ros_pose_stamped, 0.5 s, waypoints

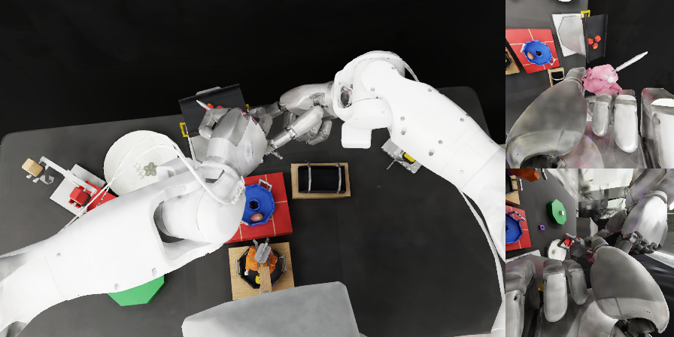R 480 -45 299, -54 76 -37, -66 -11 74, 30, tips -42 -76 198, -40 -115 198, -19 -77 100, 0 -79 94, 19 -84 81. L 505 0 327, 66 13 -74, 60 -68 42, 53, tips -49 69 199, -48 133 200, -17 76 101, 2 78 95, 21 81 85. Camera 181 25 1073, 32 -5 -95, -16 -99 0
right_pose: {position: {x: 0.4801, y: -0.0453, z: 0.2988}, orientation: {x: -0.487, y: 0.668, z: 0.562, w: 0.007}}
right_gripper: {position: 0.0302}
right_thumb: {thumb_x: -0.0420, thumb_y: -0.0758, thumb_z: 0.1981}
right_index: {index_x: -0.0402, index_y: -0.1146, index_z: 0.1977}
right_middle: {middle_x: -0.0192, middle_y: -0.0765, middle_z: 0.0996}
right_ring: {ring_x: -0.0004, ring_y: -0.0787, ring_z: 0.0938}
right_little: {little_x: 0.0191, little_y: -0.0840, little_z: 0.0813}
left_pose: {position: {x: 0.5050, y: 0.0004, z: 0.3275}, orientation: {x: 0.847, y: 0.391, z: 0.350, w: 0.085}}
left_gripper: {position: 0.0529}
left_thumb: {thumb_x: -0.0489, thumb_y: 0.0688, thumb_z: 0.1993}
left_index: {index_x: -0.0484, index_y: 0.1334, index_z: 0.2003}
left_middle: {middle_x: -0.0166, middle_y: 0.0762, middle_z: 0.1014}
left_ring: {ring_x: 0.0018, ring_y: 0.0780, ring_z: 0.0945}
left_little: {little_x: 0.0214, little_y: 0.0811, little_z: 0.0850}

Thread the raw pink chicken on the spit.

right_pose: {position: {x: 0.4801, y: -0.0452, z: 0.2994}, orientation: {x: -0.488, y: 0.668, z: 0.562, w: 0.009}}
right_gripper: {position: 0.0152}
right_thumb: {thumb_x: -0.0422, thumb_y: -0.0753, thumb_z: 0.1982}
right_index: {index_x: -0.0401, index_y: -0.1141, index_z: 0.1976}
left_pose: {position: {x: 0.5014, y: -0.0050, z: 0.3239}, orientation: {x: 0.846, y: 0.390, z: 0.353, w: 0.087}}
left_gripper: {position: 0.0399}
left_index: {index_x: -0.0486, index_y: 0.1339, index_z: 0.2003}
left_ring: {ring_x: 0.0018, ring_y: 0.0779, ring_z: 0.0946}
